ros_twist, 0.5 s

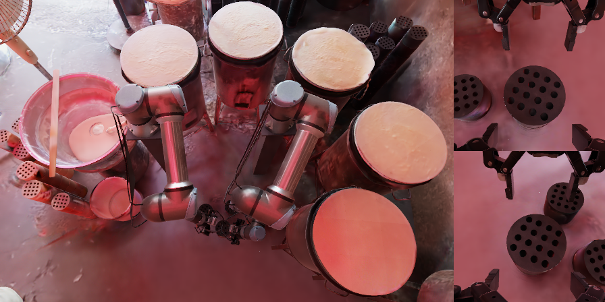R -445 -89 183, 13 40 -91, 95 -30 0, 88. L -403 22 181, -13 -41 -90, -95 30 0, 87. Camera -571 -51 1834, 37 -1 -93, -3 -100 0

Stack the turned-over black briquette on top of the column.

right_twist: {linear: {x: -0.002, y: -0.007, z: 0.045}, angular: {x: 0.00, y: 0.00, z: 0.00}}
right_gripper: {position: 0.088}
left_twist: {linear: {x: 0.003, y: 0.009, z: 0.047}, angular: {x: 0.00, y: 0.00, z: 0.00}}
left_gripper: {position: 0.088}
